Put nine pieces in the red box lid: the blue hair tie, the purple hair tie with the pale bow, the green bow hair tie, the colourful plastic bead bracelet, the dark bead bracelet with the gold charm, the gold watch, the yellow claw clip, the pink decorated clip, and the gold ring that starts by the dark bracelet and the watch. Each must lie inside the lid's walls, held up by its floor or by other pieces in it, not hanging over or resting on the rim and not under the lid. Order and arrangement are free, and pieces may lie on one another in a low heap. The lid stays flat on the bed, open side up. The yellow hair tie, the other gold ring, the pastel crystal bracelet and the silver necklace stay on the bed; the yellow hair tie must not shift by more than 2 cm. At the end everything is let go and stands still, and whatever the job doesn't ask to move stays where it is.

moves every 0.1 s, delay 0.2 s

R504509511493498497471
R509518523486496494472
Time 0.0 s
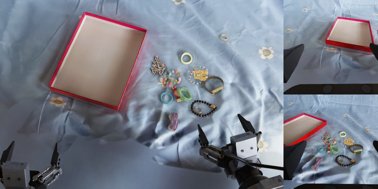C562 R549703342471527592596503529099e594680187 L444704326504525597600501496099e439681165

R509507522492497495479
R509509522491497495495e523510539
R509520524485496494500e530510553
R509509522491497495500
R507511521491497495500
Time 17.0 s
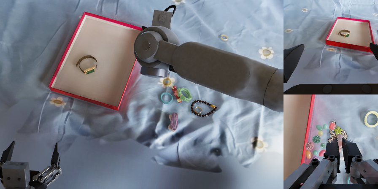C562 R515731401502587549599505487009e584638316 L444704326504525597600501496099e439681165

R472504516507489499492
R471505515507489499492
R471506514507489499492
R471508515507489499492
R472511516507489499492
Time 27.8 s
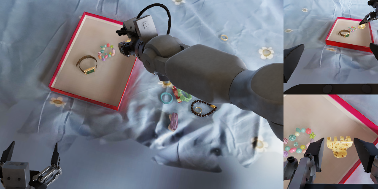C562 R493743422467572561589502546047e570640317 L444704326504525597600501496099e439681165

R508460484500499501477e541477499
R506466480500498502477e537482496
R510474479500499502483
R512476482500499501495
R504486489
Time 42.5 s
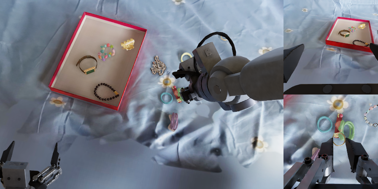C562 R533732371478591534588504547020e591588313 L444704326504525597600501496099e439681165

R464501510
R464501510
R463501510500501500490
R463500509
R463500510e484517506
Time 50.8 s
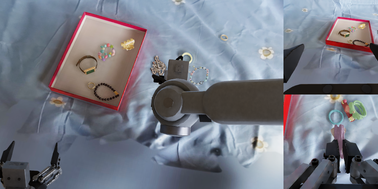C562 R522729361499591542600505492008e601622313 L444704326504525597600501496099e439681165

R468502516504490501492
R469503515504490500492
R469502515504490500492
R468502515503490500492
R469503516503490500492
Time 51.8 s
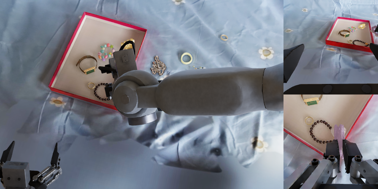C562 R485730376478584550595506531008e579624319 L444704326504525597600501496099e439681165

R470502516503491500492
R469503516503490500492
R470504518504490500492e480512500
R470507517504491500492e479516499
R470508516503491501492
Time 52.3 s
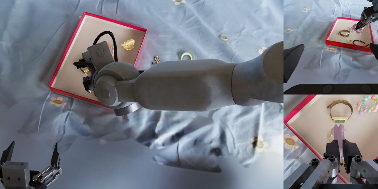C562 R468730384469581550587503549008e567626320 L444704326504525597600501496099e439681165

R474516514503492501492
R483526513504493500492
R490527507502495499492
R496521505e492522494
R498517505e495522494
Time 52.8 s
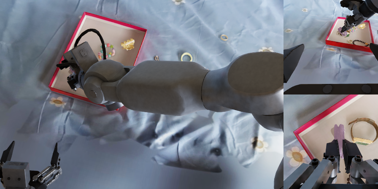C562 R456738388460578549579502561008e558633319 L444704326504525597600501496099e439681165

R498512501499501501522
R499504500500500501522
R499499501501500500518
R499500500500500500506
R498500499
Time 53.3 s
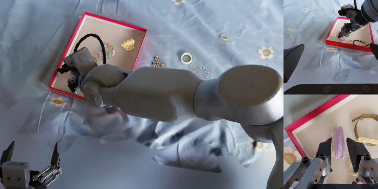C562 R455743390461578549579501561027e555639317 L444704326504525597600501496099e439681165

hold
hold
R504482495
R508465489
R512459489501500501525
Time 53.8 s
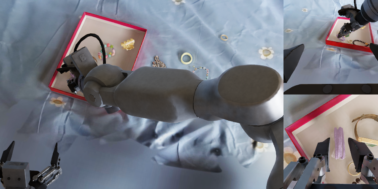C562 R456742389461578549579501561030e557638318 L444704326504525597600501496099e439681165

R515466488500499501525
R519476490499499500518
R520479494500499500505e530492498
R511488495e519499498
R502496496
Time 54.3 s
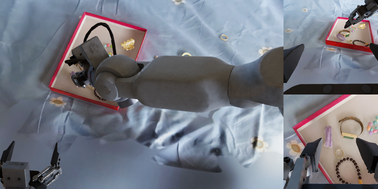C562 R465727386461578550579501561054e570629320 L444704326504525597600501496099e439681165

R497500496
R499500498
R499500498
R499500498
hold
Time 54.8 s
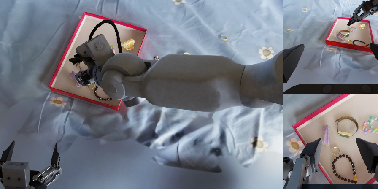C562 R467725386461577550579501561054e574629320 L444704326504525597600501496099e439681165

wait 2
R510501498498508501500
R521502496496517501500
R524503493496519501500
R522502492496519502500
R523502493495519502500
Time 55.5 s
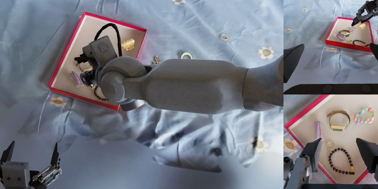C562 R473726385469579553588503548054e576631319 L444704326504525597600501496099e439681165

R523501494495519502500
R523501495496519502500
R524502495496519502500
R525502495496520502500
R525501495496520501500
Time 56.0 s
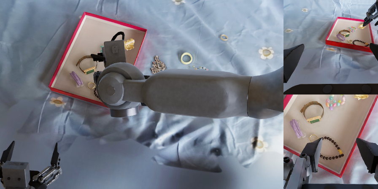C562 R486727381487583554599508510054e578636318 L444704326504525597600501496099e439681165

R524502495496519501500
R523502496496519502500
R525503496496520502500
R527502497496520501500
R527502497495520501500
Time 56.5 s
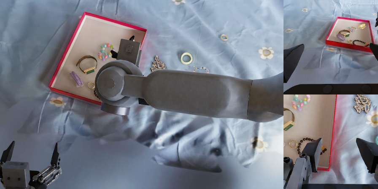C562 R498727379503587550597510478054e578638317 L444704326504525597600501496099e439681165

R527502498496521501500e500492502
R527502498496521501500e500488504
R528501499497520500500
R528501499497520501500
R528502498496520501500
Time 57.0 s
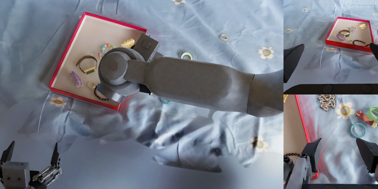C562 R512729376519591537580508441054e579637317 L444704326504525597600501496099e439681165

R527502498496519501500e503494501
R523502498496517501500e503494501
R520500502498513500500
R516501501499511500500
R513501499499509501500
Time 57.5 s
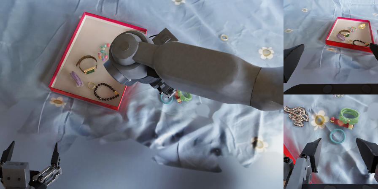C562 R522730375526593525561504421054e580636317 L444704326504525597600501496099e439681165

R511501499498508501500
R510501500499507500500
R508501500499506500500
R508501499499506500500
R509501500499506500500
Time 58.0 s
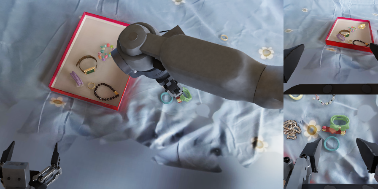C562 R527730374528594519550503413054e581636317 L444704326504525597600501496099e439681165

R508501500499505500500
R506501501499503500500
R503500501
R502500501
hold
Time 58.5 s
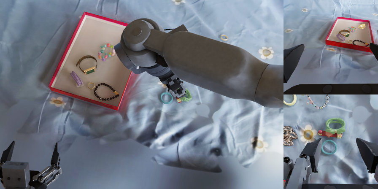C562 R530730374529594516544501410054e581637317 L444704326504525597600501496099e439681165

hold
R506512504
R511524508
R514531507499499500500
R513531506
R511528504500499499500
R509525503
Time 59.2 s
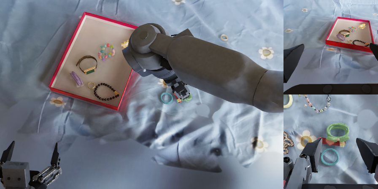C562 R534739377529595516545501411054e581641315 L444704326504525597600501496099e439681165

R506516502
R505510502e499512496
R502505502e500510496
R500504499
R500501500500500500460
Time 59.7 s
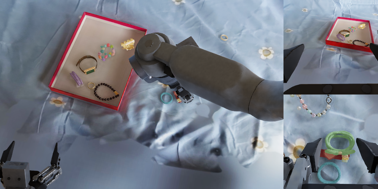C562 R537748378530594516546501411054e580646314 L444704326504525597600501496099e439681165

R501500501500500500460
R500500501500500500460
R501500501500500500464
R500500500500500500464
R500500500500500500464
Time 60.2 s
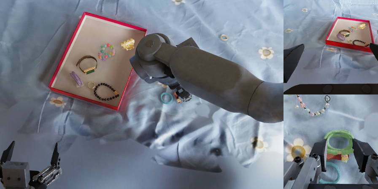C562 R537748378529594516546501411037e580646313 L444704326504525597600501496099e439681165

R500487500
R500474500
R495464505
R489463506
R482468508
R476472510
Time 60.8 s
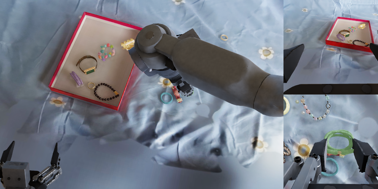C562 R536737379530594515545500411037e581642315 L444704326504525597600501496099e439681165

R484484507
R496493504
R503500500
hold
hold
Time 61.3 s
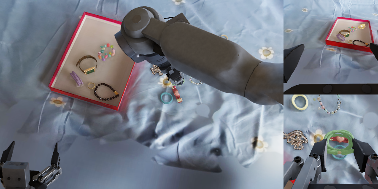C562 R530730381529594516546501411037e577638317 L444704326504525597600501496099e439681165

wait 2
R487500501500491500490
R473501501501483500490
R464500501502479500490
R465500500502479499490
R466500501502480499490
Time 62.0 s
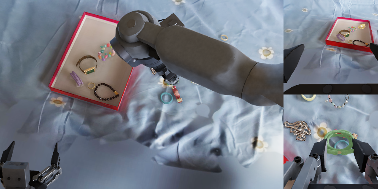C562 R522730381526594521562501421037e575638317 L444704326504525597600501496099e439681165

R465500501502480500490
R466500502502479500490
R467500502502479499490e489492503
R466500501502480499490e488491504
R467499501502479499490
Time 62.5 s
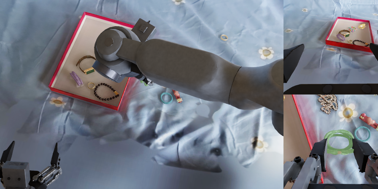C562 R507731382518593531584502446037e570638318 L444704326504525597600501496099e439681165

R468500501502479499490
R467500501502480499490
R466502501501480500490
R467503502501480500490
R474510504502481499490
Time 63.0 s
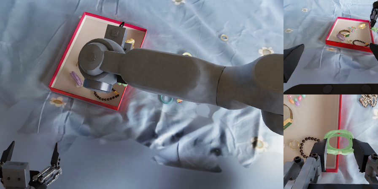C562 R488731381503592538599503485037e564635319 L444704326504525597600501496099e439681165

R475516503502480499490
R484525501501487499490
R490531500501493499490
R495524499500497499490e493518495
R499513500e497514495
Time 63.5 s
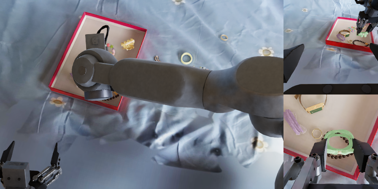C562 R477739382494591540599502511037e560636318 L444704326504525597600501496099e439681165

R499504501500501501518
R498500501500500501518
R498500500500500501516
R498499500500500500505
hold
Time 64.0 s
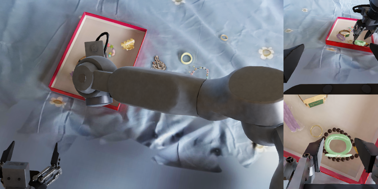C562 R477744382494591540599501513053e558641317 L444704326504525597600501496099e439681165

hold
hold
R501482497
R502463492
R506457493
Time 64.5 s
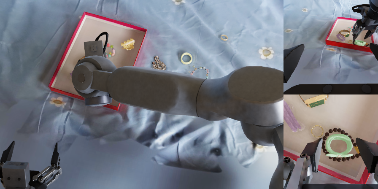C562 R477742381495592540599501512054e560640317 L444704326504525597600501496099e439681165

R511464493
R519475494
R519479495
R510489496
R501496498
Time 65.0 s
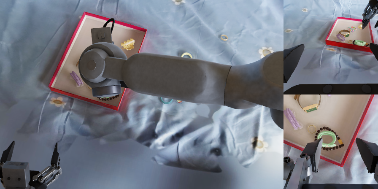C562 R484727379494591540599501512054e569633319 L444704326504525597600501496099e439681165

R498499498
R499499499
R499499499
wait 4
R502500500501502501500e502500500
R508502501501506501500e503500500
R517504501501512501500e503499500
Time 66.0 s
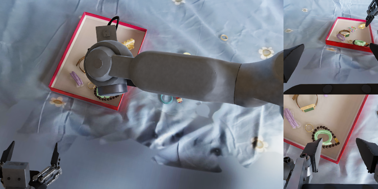C562 R486725379493591540599502512054e572631319 L444704326504525597600501496099e439681165

R525506500501518501500e504498500
R532507497501523501500e505497500
R537509493500525500500e505497500
R541510488499526499500e506497500
R541510484499526499500e506497500
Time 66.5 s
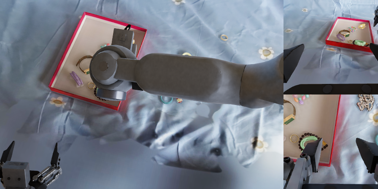C562 R498727378506591542597505476054e575630319 L444704326504525597600501496099e439681165

R538509481499525499500e506497499
R533508481499521498500e505498500
R524506484499516498500e503499500
R515504489499509499500e502499500
R506502496499503500500e502499500
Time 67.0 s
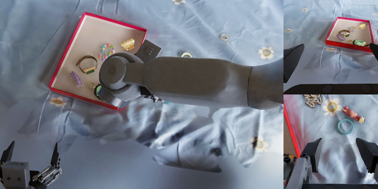C562 R515731371522591535581503441054e577629319 L444704326504525597600501496099e439681165

R503501499
hold
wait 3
R504514506500502499500
R508527511500504499500
R512535513500505499500
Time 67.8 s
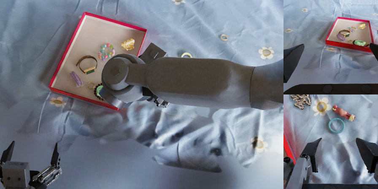C562 R517732369525591533577502436054e577630319 L444704326504525597600501496099e439681165

R513533512500504500500e497530492
R512531510500504500500e498531491
R508522504499503500500
R504511504
R500504503
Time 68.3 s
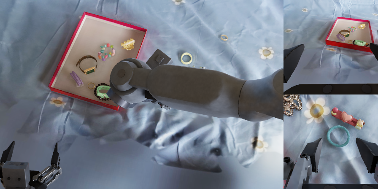C562 R522747374527591531573502432054e575640317 L444704326504525597600501496099e439681165

R501503501
R500502500500500500460
R500501501500500500460e500506498
R500501501500500500460e500506498
R500502499500501500468
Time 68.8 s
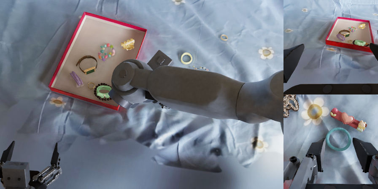C562 R523749375527591531573502432038e575642316 L444704326504525597600501496099e439681165

R501501500500501500468
R501501499500500500468
R501488499
R500474499
R492464506
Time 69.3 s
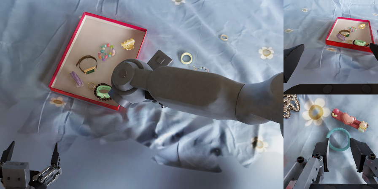C562 R523749375527591531573501431032e575642316 L444704326504525597600501496099e439681165

R486463509
R482469511
R478473513
R487484510
R496493506
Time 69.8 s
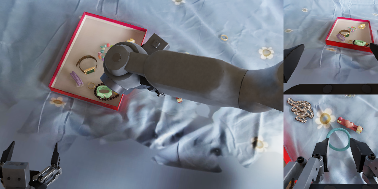C562 R517733378527591531573501432032e574636318 L444704326504525597600501496099e439681165

R501499501
hold
hold
R487499505501492500490
R475500509503484499490
R468501510504480499490
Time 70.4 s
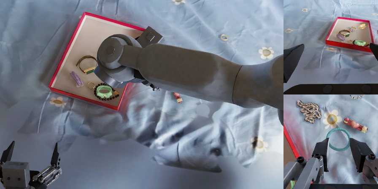C562 R516732380527591532574502433032e572635319 L444704326504525597600501496099e439681165

R469501509503479499490
R471501510503480499490
R470501510504480499490
R470501510504480499490
R471501510504480499490
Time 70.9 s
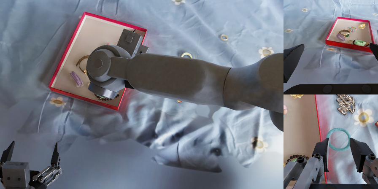C562 R499733385513588545594504466032e567634319 L444704326504525597600501496099e439681165

R471500511504480499490
R472501511504481499490
R472503512504481499490
R473506511503480499490
R478512510504480498490e495509498
